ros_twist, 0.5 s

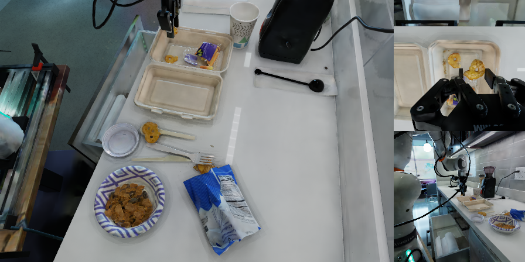R 544 263 88, -1 -1 -100, 28 96 -1, 42. Camera 587 -308 539, 2 45 -89, 100 -5 -1

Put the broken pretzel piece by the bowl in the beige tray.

twist: {linear: {x: 0.004, y: -0.002, z: -0.106}, angular: {x: 0.01, y: -0.02, z: 0.01}}
gripper: {position: 0.041}
